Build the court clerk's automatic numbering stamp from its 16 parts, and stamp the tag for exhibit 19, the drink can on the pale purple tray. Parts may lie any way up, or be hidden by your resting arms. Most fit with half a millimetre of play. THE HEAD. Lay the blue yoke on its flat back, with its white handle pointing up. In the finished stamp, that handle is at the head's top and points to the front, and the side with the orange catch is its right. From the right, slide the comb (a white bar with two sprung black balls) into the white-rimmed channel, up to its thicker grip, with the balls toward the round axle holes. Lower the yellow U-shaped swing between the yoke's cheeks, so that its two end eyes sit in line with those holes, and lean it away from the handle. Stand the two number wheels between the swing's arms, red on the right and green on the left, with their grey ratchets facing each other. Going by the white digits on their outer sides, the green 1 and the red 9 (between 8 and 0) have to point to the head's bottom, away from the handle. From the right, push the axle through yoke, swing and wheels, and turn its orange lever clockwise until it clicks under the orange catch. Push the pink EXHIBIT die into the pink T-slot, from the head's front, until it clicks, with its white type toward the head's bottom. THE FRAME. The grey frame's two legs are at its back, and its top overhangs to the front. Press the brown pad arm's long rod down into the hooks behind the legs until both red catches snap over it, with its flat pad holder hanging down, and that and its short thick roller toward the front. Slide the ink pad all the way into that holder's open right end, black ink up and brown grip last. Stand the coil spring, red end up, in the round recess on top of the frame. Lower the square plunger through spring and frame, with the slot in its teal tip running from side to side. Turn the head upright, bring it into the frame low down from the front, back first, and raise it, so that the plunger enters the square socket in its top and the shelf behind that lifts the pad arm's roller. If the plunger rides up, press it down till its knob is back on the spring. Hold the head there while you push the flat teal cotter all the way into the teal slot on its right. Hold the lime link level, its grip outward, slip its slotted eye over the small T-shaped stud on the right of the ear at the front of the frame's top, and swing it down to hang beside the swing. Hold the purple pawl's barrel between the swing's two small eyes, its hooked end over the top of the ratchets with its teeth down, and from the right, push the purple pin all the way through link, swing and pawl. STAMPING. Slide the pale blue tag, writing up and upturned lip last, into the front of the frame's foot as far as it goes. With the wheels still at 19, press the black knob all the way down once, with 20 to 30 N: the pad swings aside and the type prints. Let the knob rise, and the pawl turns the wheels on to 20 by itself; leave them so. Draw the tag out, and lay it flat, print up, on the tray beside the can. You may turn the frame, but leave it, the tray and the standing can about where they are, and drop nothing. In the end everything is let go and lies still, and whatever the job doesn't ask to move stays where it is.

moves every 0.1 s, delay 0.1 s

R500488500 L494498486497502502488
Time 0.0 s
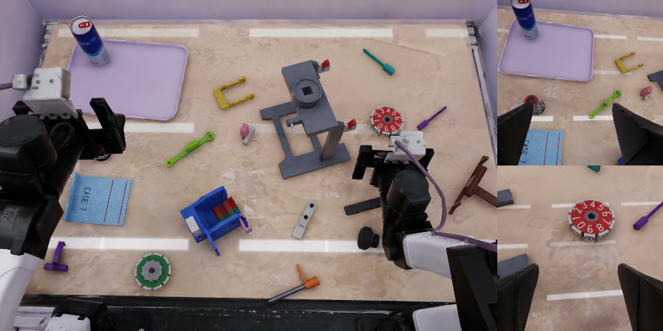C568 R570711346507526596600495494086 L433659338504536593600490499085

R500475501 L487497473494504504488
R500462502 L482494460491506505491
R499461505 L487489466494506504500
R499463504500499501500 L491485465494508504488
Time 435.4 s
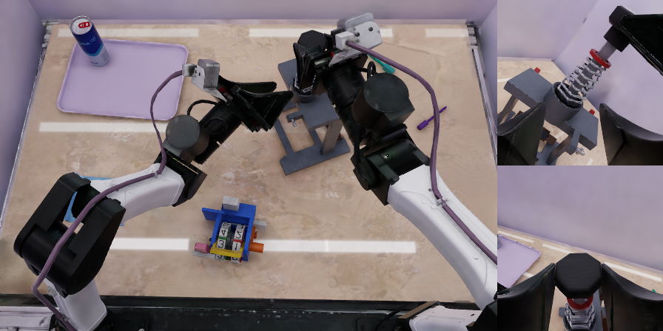C568 R523643365462493592593499538046 L512668358568477569546439435057

R502518500494501497500
R502519500494501497500
R502519500494501497500
R502518500494501497500
R502518501494501497500
R501518501494501498500
R501514501495501498500
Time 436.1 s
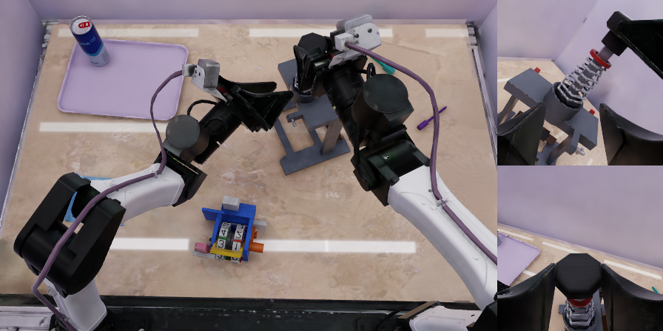C568 R523646365463496593593499537046 L512668358568477569546439435057

R501507501
R501505501
R501506501
R500505501
R500505501
R500505501
R500505501
R500504501
R500504501
R500504501
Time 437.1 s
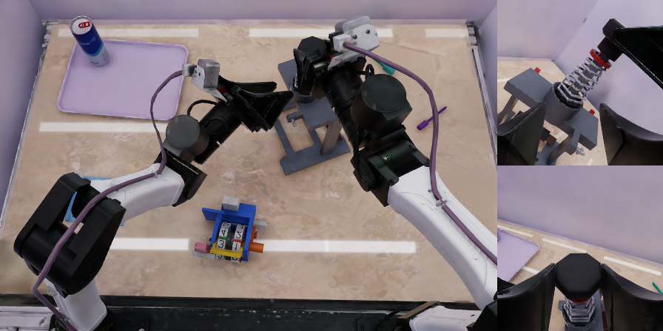C568 R523646365463497593593499537046 L512668358568477569546439435057

R500504501
R500504501
R500504501
R500504501
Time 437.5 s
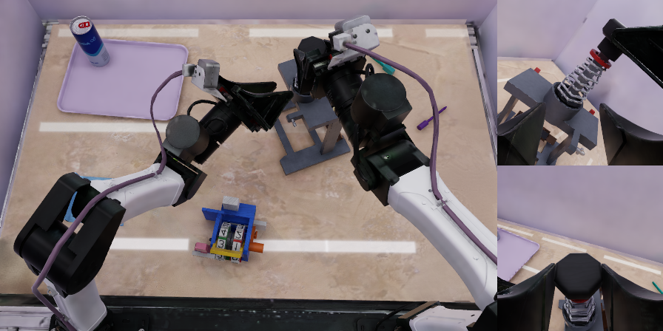C568 R523646365463497593593499537046 L512668358568477569546439435057

R500504501
R500504501
R500504501
R497507500
R494509500499499499500
R492511500
R492511500
R496505500
R500498499502500501500
hold
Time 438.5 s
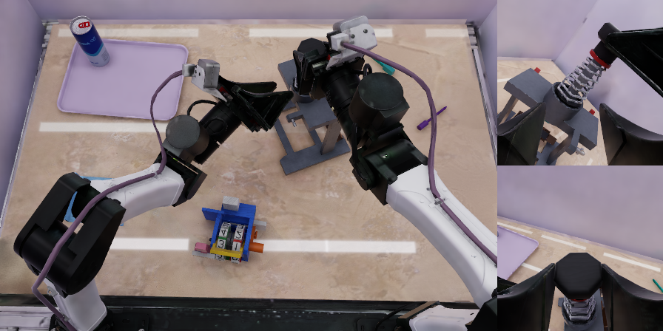C568 R523648365463499593593499537046 L512668358568477569546439435057

hold
R498499499
R498498498
R499499499
R499499499
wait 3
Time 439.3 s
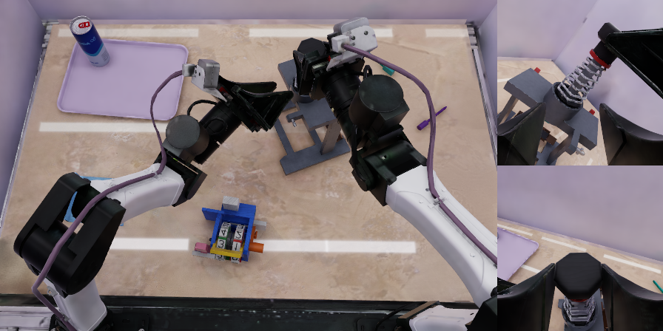C568 R523648365463498593593499537046 L512668358568477569546439435057

hold
hold
R499499499500499500518
R500499499500499500518
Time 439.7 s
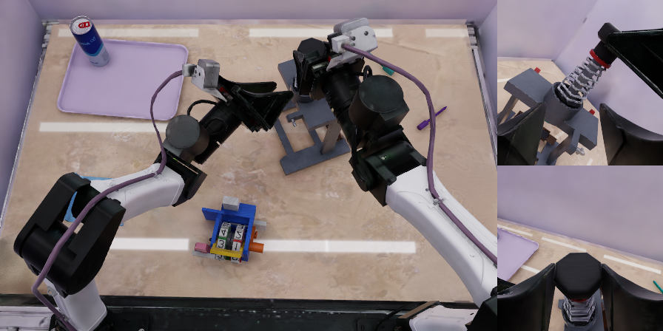C568 R523649365463498593593499537049 L512668358568477569546439435057

R500496500501499500514
R499487501504500502500
R500484501505500502500
R500484501505500502500
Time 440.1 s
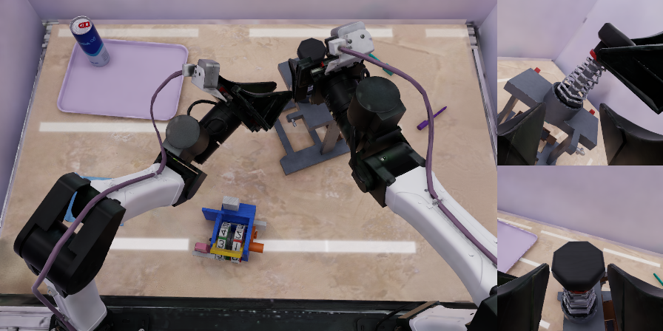C568 R524652365463502593593499537063 L512668358568477569546439435057

R499484501505500502500
R500489496503500501500
R501495491501500500500
R504498485
R506500480499500499500
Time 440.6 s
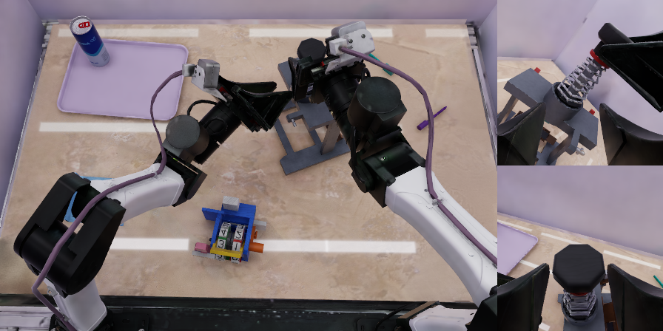C568 R523651364463501593593499537063 L512668358568477569546439435057

R507501481
R506499484500500500500
R505501487
R505504487
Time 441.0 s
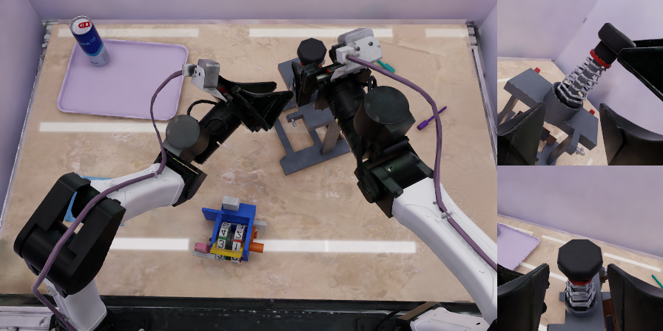C568 R525649360463499593593499537063 L512668358568477569546439435057

R505501487500500500500
R506499487
R506500487500500500500
R504500490
